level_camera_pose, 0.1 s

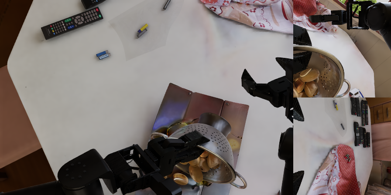R 318 1000 331, -28 59 76, 94 0 35, 95. L 151 947 96, 84 45 31, -11 70 -70, 11. Camera 1210, 0 98 22, 100 0 0
R579750333472559576594500535095 L538737274584545531489570430011

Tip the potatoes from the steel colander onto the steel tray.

L537737273585542533490573433000
